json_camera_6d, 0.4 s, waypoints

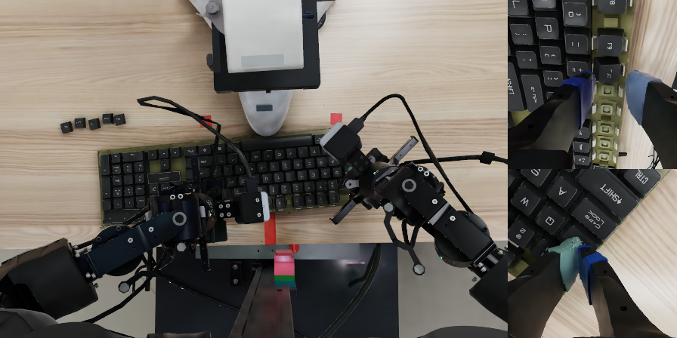R 160 5 810, -14 -13 98, 70 -71 1, 0. L -61 64 806, 16 3 99, 9 99 -5, 21. Camera 853, -4 -7 -100
{"right": {"position": [0.160, 0.005, 0.810], "rotation": [-0.699, -0.690, -0.188, 0.702, -0.712, 0.007], "gripper": 0.000}, "left": {"position": [-0.061, 0.064, 0.806], "rotation": [0.982, -0.101, -0.159, 0.094, 0.994, -0.048], "gripper": 0.021}}

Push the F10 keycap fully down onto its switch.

{"right": {"position": [0.160, 0.005, 0.810], "rotation": [-0.699, -0.690, -0.188, 0.702, -0.712, 0.006], "gripper": 0.000}, "left": {"position": [-0.061, 0.066, 0.813], "rotation": [0.982, -0.098, -0.163, 0.092, 0.995, -0.045], "gripper": 0.020}}
